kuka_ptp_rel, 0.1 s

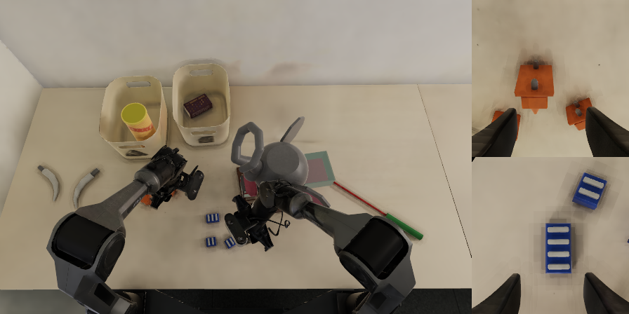R joints 44 107 -61 34 48 -104, 186 -2 52, -24 33 -91, 85 53 -3, 46. L joints -25 105 -65 19 57 76, 314 220 81, 8 26 -96, -94 34 1, 52. Camera 21 8 915, 42 1 -91, 0 -100 -1

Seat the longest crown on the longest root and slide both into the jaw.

R: PTP_REL {A1 -0.03, A2 -0.01, A3 -0.04, A4 -0.03, A5 0.06, A6 0.03}
R: GRIP(46.2)
L: PTP_REL {A1 -0.07, A2 0.02, A3 0.05, A4 0.09, A5 -0.04, A6 -0.21}
L: GRIP(52.3)
